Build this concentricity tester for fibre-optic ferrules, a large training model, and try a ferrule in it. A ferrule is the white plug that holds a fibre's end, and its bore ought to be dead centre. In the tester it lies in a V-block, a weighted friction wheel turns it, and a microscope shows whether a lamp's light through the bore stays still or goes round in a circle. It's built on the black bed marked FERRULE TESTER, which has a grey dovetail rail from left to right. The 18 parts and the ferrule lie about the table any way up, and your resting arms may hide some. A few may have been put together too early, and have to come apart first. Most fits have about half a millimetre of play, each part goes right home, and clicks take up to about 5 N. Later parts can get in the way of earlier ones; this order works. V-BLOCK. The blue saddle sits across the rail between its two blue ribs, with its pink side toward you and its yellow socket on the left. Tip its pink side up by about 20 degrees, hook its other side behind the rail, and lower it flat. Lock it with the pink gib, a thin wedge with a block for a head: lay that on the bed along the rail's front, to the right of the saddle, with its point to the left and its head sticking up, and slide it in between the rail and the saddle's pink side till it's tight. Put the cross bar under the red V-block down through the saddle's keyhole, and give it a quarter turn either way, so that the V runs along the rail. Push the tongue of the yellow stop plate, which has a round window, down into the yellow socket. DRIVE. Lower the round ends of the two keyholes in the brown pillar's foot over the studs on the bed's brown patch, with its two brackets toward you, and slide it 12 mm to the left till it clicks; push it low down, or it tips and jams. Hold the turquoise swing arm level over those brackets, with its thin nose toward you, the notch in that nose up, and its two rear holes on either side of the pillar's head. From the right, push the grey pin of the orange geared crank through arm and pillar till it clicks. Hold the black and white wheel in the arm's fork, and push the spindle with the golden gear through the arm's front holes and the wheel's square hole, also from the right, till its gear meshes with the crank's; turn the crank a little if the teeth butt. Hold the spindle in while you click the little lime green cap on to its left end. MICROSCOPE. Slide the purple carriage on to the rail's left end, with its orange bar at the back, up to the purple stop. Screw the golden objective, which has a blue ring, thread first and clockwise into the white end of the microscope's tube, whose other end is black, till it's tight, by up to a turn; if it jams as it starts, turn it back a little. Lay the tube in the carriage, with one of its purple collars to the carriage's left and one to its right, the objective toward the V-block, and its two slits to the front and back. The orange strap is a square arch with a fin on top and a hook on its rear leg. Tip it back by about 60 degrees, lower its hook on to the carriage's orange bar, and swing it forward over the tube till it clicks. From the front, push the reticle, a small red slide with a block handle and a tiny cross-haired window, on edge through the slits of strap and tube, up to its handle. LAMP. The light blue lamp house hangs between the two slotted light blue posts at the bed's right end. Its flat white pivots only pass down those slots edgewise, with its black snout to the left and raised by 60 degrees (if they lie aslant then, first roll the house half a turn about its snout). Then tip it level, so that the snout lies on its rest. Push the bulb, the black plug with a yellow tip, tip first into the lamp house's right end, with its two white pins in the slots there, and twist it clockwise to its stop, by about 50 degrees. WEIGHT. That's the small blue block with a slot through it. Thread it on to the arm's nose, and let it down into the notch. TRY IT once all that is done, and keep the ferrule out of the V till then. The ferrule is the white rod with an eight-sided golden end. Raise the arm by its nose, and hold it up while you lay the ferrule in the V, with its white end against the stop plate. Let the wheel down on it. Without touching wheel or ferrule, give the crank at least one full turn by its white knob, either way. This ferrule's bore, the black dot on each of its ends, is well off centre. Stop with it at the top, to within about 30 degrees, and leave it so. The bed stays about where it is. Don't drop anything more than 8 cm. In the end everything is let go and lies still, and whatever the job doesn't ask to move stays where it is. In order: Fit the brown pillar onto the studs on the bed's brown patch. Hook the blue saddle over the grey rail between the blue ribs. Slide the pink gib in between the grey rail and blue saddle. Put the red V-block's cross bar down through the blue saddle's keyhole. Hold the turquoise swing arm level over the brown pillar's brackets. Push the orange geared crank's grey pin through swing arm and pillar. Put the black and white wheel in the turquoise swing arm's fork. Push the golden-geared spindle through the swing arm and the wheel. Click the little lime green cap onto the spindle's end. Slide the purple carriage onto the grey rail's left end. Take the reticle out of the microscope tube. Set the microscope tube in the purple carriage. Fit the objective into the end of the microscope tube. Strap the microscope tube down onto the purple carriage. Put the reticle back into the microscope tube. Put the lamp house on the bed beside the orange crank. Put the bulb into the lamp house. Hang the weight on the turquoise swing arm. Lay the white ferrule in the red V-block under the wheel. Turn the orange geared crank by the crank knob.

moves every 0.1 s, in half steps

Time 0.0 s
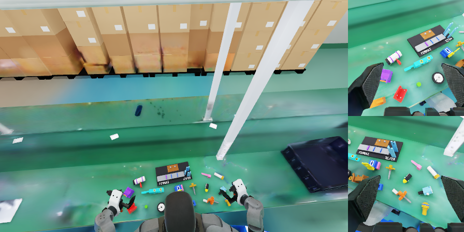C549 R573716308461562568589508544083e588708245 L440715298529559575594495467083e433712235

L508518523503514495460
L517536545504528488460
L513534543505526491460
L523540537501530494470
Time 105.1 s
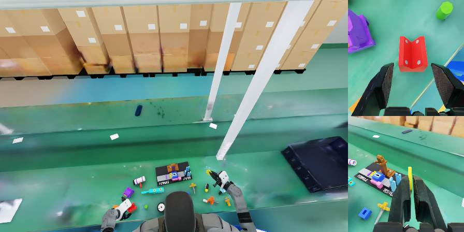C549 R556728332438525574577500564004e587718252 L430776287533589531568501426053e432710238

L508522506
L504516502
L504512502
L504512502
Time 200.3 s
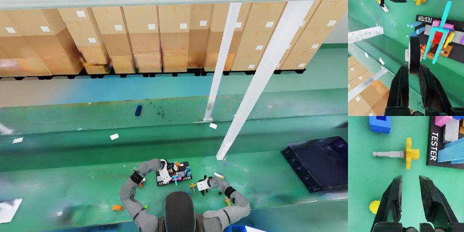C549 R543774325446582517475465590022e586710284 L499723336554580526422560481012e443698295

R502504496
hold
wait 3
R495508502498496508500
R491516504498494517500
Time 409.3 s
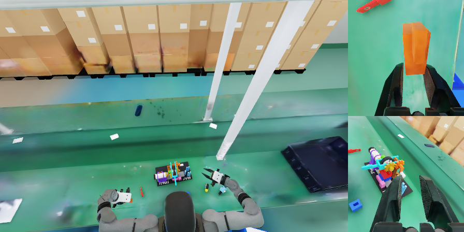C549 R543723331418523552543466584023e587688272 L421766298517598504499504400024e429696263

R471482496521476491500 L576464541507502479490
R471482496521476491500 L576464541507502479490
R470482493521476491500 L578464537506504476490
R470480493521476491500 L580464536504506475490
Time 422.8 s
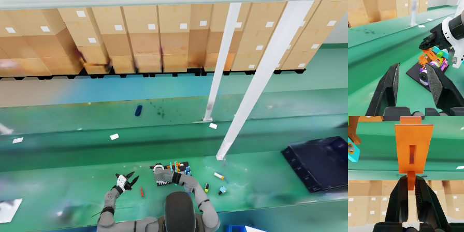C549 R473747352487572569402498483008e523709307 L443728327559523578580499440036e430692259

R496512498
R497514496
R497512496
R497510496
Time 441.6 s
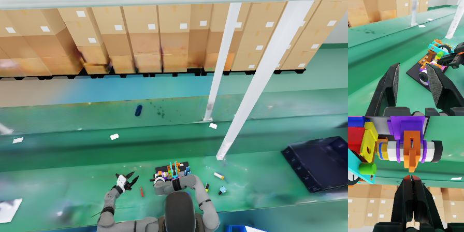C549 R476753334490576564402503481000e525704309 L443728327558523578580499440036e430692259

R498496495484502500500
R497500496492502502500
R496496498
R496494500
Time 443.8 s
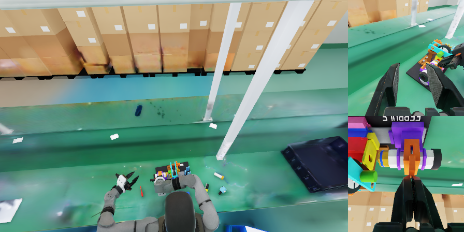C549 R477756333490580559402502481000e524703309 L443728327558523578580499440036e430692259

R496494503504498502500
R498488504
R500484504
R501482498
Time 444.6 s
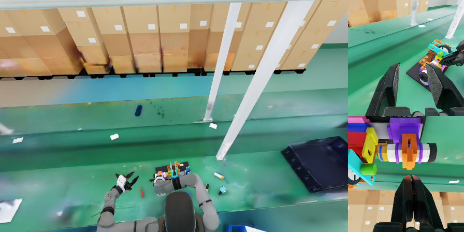C549 R476752332489579560402501480000e525700309 L443728327558523578580499440036e430692259

Re495488497
hold
R502504496
hold
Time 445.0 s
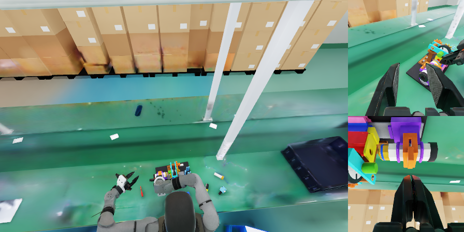C549 R476751332489580560402501481000e524699309 L443728327558523578580499440036e430692259

hold
hold
hold
hold
hold
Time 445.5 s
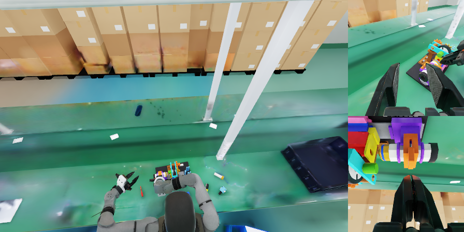C549 R476751332489579560402502481000e525699309 L443728327558523578580499440036e430692259

R503496495488508509500 L500526504494486499488
R506494489477514517500 L501550507486470497488
R506488485468520526500 L503574504480462496493
R503486481465522527500 L503580499480460496500
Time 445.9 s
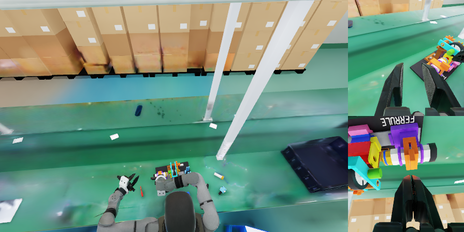C549 R478750330487585551401491490000e528699310 L442736329544529585590494456025e429693259

R503480481465522527500 L502584492480462496500
R501478482467522528500 L502584488479462498500
R500474487467522528500 L507584479476462498500
R499472488468522530500 L510584473476462498500
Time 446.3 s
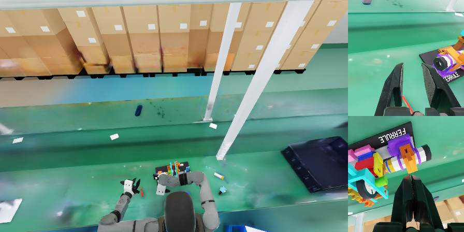C549 R479747328480591536403476507000e534700312 L441750327522539589597489481025e428697259

R500468491468524530500e536494506 L513582464473464499500
R502466492470524531500e536496506 L514580457472464501500
R503464495470524531500 L516576449471466503500
R504462497471524532500 L520574445470466504500
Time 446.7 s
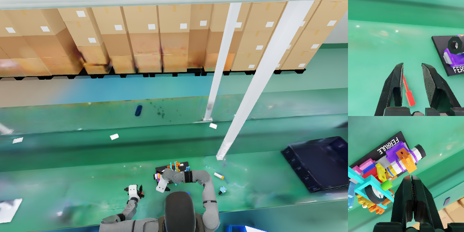C549 R480743328468592523411463527000e540700313 L442764320501553585599489506025e428703260

R504462500471524532500 L522568439469468506500
R505460503473524533500 L524564434469468506500
R504470502483516523500 L519540451479480505500
R504470505483516523500 L521534452480482503500e503534486
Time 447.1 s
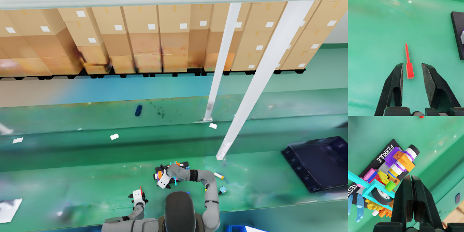C549 R482738328457589516422455544000e546702313 L444773311483565574596495526025e428710260

R508468506480518525500 L518536446478480507500e504538484
R516464513474524531500 L523524465487486502500
R517458514476526532500 L517502493
R519458515478526533500 L511496497
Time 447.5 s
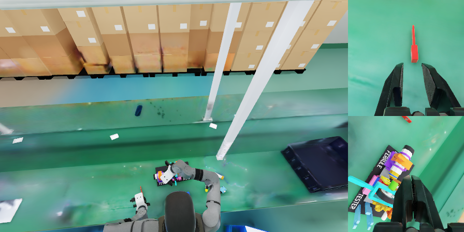C549 R485733331446583511438452562000e552704312 L445777306475570567594500535025e428714258

R523460517478526533500 L514498496
R527462517478526533500 L514500496
R528462520478526533500 L509500496
R533462520479526534500 L506502497
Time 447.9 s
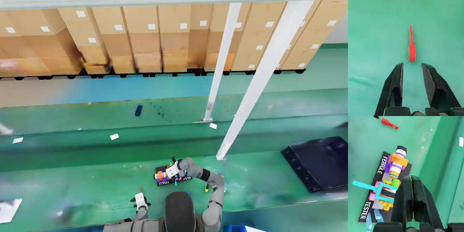C549 R490729334433574510459452578000e560707309 L446777306476570568594499534025e428714258

R534464521479528534500 L505502496
R541466522480528533500
R541468522480528533500
R547470523482528533500
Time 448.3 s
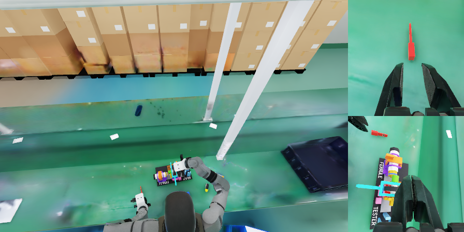C549 R498725338423563514482458589000e567711305 L446777305477570567594499533025e428714258

R549472522482528533500
R557474521485530533500
R559476521485530533500e544512460
R563480518486530534500e545510454
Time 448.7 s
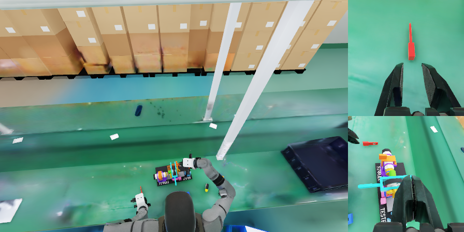C549 R509724342417551523507468595000e574715299 L446777305477570567594499533025e428714258

R564480516487530532500
R570484513489532533500
R576482511492532532500
R579484506495534531500
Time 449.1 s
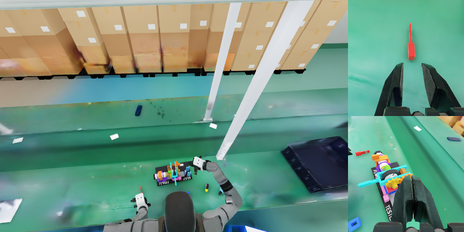C549 R522725344415539536531481593000e581718289 L446777305477570567594499533025e428714258

R579484501496534528500
R555482500501522519500
R555482495502522517500
R562490490500526516500
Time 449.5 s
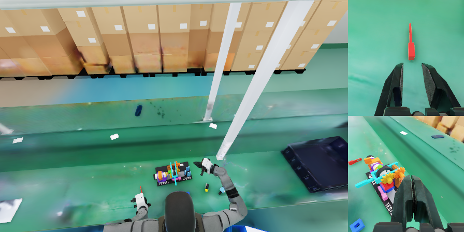C549 R533726344419531549549490587000e584720279 L446777305477570567594499533025e428714258

R559496487499524515500
R558488481502524513500
R559490475503524511500
R561496471501526510500
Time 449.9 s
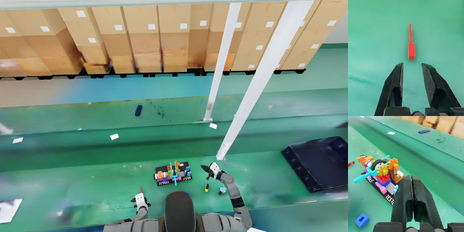C549 R545728340426527561563497578000e587722268 L446777305477570567594499533025e428714258

R546488473505522507500
R535490473503516504500
R525492475502512501500
R520494479502510501500
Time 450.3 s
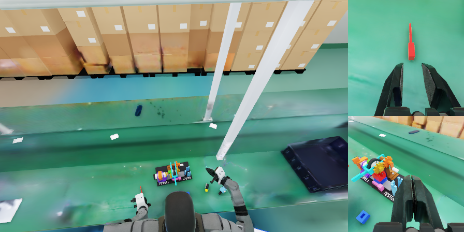C549 R551727336432525569571498570000e587723260 L446777305477570567594499533025e428714258

R518498480499508502500
R514498483499506502500
R510498485500506500500
R508500486
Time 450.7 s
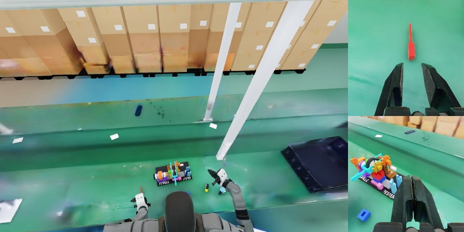C549 R554727334435525572574499567000e586723256 L446777305477570567594499533025e428714258

R507502488500504500500
R507502488
R507500488498504499500
R506500489
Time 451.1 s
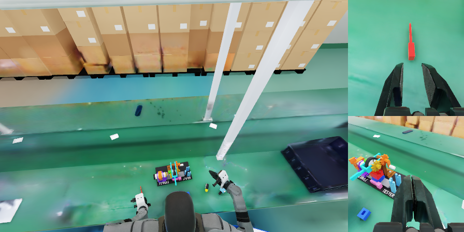C549 R556728333437525574576499565000e586723254 L446777305477570567594499533025e428714258

R500500491
R498500495
R498502495
R498502495
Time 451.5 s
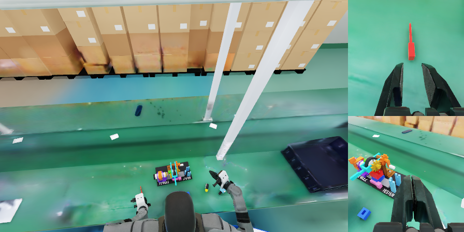C549 R556728332438525574576499564000e586723253 L446777305477570567594499533025e428714258

R498502495
R497500496
hold
hold
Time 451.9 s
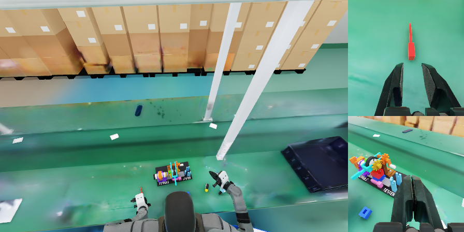C549 R555728332438525574576500565000e586723253 L446777305477570567594499533025e428714258

hold
L497510514500496500500
L494520524500494500500
L490522522498494499500
L484520517
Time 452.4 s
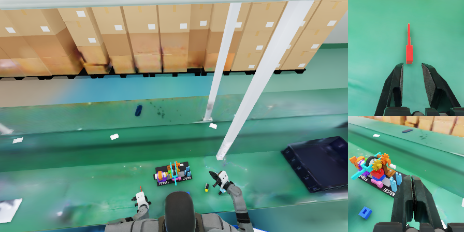C549 R555728332437525574576500565000e586723253 L446780308476570567594498535025e429717259

L486516517
L488516518
L491510513
L492510511
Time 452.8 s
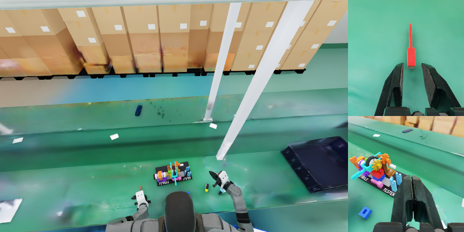C549 R555728332437525574576500565000e586722253 L445782310476571566594498535025e429718260

L492508511
L492508514
L491508513
L491508513
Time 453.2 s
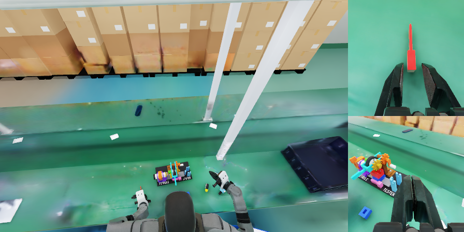C549 R555728332437526574576500565000e586722253 L445784311476571566594498535025e430719261

L491508513
L493504510501498503476
L494502508501498503476
L494498506501498503489
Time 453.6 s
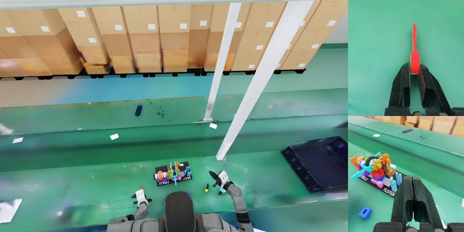C549 R555728332437525574576500565000e586722253 L445785312476571566593498536010e430720261

L495498504502498501492
L495498504502498501492
L497498505502500501492
L495498504
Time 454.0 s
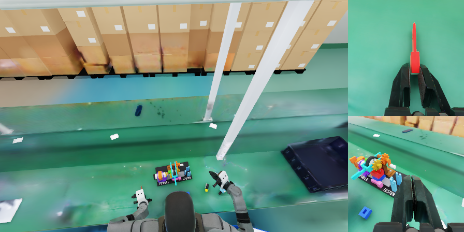C549 R555728332437525574576500565000e586722253 L444785312476571567593498536010e430720261

L498498504
hold
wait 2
L498486499
L499470497
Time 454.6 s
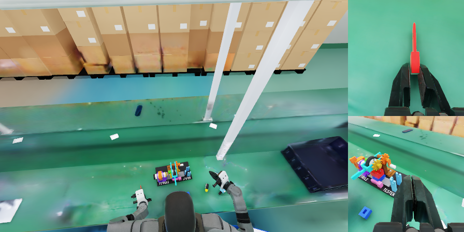C549 R555728332437525574576500565000e586722253 L444783312475570567593499536010e430719261

L510440490496500498492
L521420482494498494492
L552408480491504491492
L580408482491510486492
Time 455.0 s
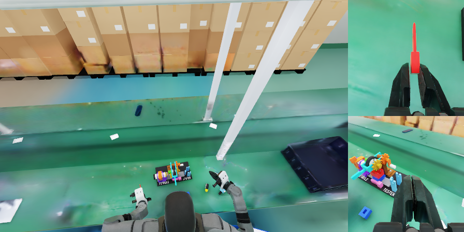C549 R555728332437525574576500565000e586722253 L447769311476572566594499535010e428708261

L586410496495520493492
L574414510498524499492
L545446506498516504492
L527440521505516512492e499552468
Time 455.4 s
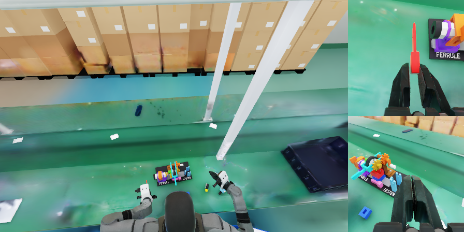C549 R555728332437525574576500565000e586722253 L458757312484573566597499524010e428705262

L519418544514518521492e501564482
L512374575535524528492e506566497
L511364572543526530492
L514432525525526520492
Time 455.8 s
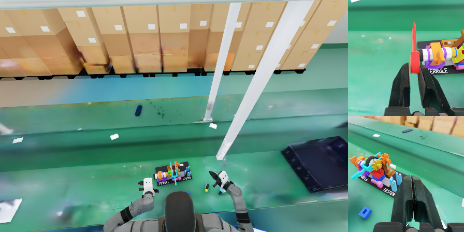C549 R555728332437525574576500565000e586722253 L462741322486559579599507512010e430718260

L512476499514522517492
L508530481501510507492
L506554476496498503492
L501574473493490501492
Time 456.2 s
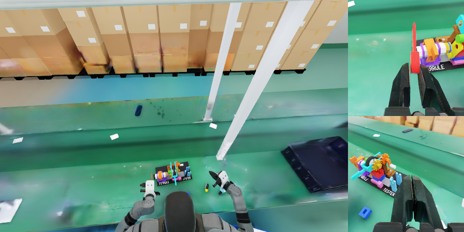C549 R555728332437525574576500565000e586722253 L465746319490559580600507507010e439735257

L500546484496494503492
L513542484498494499492
L535546485494492490492
L535540482497494489492
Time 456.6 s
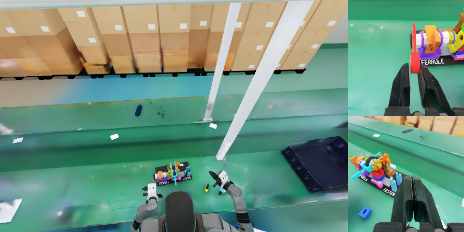C549 R555728332437525574576500565000e586722253 L468754317488562578599503513010e450744251

L518520487e439454490
L529516488501500494492e448464495
L551526485501494482492e506502489
L559540487494488477492
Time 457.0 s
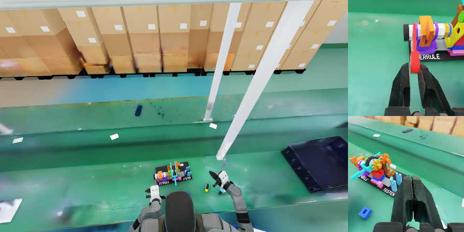C549 R555728332437525574576500565000e586722253 L472758315488562577599500516010e447742250

L539548487489490492492
L526536489489494494492
L524528490491498495492
L525526491491498495492
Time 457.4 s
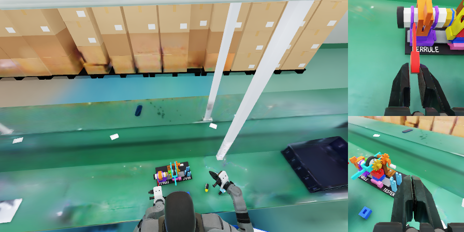C549 R555728332437525574576500565000e586722253 L476764314485567573598499520010e452745249

L530526491491498495492
L529522493493500496492
L527518492493500496492
L524514493494500494492e526510494
